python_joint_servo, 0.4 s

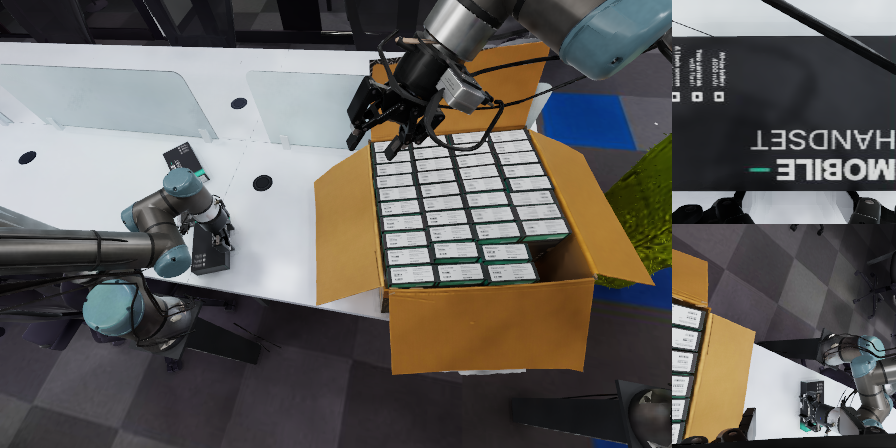R joints 136 -65 44 -81 -57 26, 278 68 505, -28 50 -82, -32 76 57, 71. L joints 46 -98 151 -143 -90 25, 291 524 20, 0 0 -100, 93 36 0, 71. Camera -62 20 879, 46 18 -87, 19 -98 -10
right.servo_j([2.378, -1.131, 0.768, -1.407, -0.996, 0.446])
right.gripper.move(0.071)
left.servo_j([0.800, -1.706, 2.635, -2.497, -1.572, 0.438])
left.gripper.move(0.071)

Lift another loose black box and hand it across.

left.servo_j([0.857, -1.778, 2.685, -2.474, -1.571, 0.495])
left.gripper.move(0.072)
